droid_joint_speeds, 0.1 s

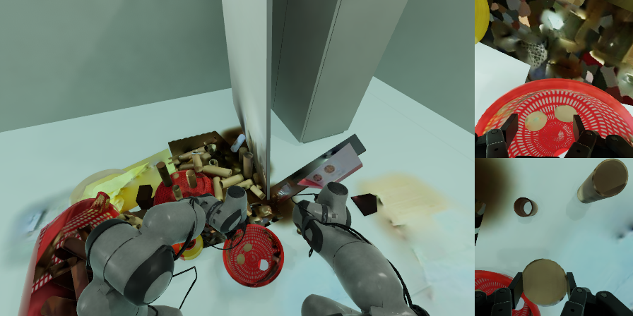R joints -24 -28 21 -158 15 129 25, 357 -318 213, -1 3 -100, -65 -76 -1, 54. L joints 0 5 -35 -139 3 141 -79, 389 20 136, -3 0 -100, 65 -76 -2, 68. Camera -78 8 1180, 69 1 -73, 0 -100 -1

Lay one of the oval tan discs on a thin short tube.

[-0.11, 0.07, -0.11, 0.00, -0.08, 0.06, -0.16, 0.84, -0.21, 0.16, -0.01, -0.01, 0.26, 0.15, -0.50, 0.23]
